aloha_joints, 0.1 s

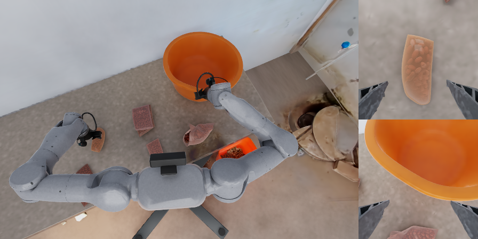R joints -36 -27 45 -122 145 48 -81, 445 -192 297, 52 10 -85, 15 -99 -2, 82. L joints -49 -7 78 -96 73 -59 -12, 310 460 95, 0 1 -100, 1 100 1, 83. Camera -36 -33 1209, 35 -1 -94, -7 -100 -1
[-0.854, -0.126, 1.368, -1.673, 1.267, -1.035, -0.218, 1.00, -0.625, -0.471, 0.788, -2.134, 2.538, 0.843, -1.406, 0.99]

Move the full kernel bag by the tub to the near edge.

[-0.684, -0.236, 1.350, -1.623, 1.229, -0.883, -0.140, 1.00, -0.625, -0.471, 0.788, -2.134, 2.538, 0.843, -1.406, 0.99]
